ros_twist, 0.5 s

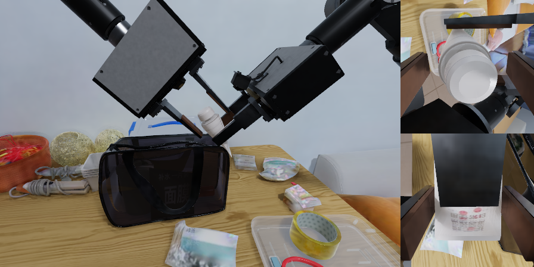R 417 -28 267, -1 71 -71, 100 1 0, 43. L 417 -9 290, 2 -72 -70, 1 -70 72, 54. Base. Camera 119 1 389, 92 1 -39, 2 -100 1

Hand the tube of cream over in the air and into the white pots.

right_twist: {linear: {x: 0.000, y: 0.000, z: 0.000}, angular: {x: 0.00, y: 0.00, z: 0.00}}
right_gripper: {position: 0.000}
left_twist: {linear: {x: -0.001, y: -0.007, z: -0.008}, angular: {x: 0.00, y: 0.00, z: 0.00}}
left_gripper: {position: 0.053}
cmd_vel: {linear: {x: 0.000, y: 0.000}, angular: {z: 0.000}}
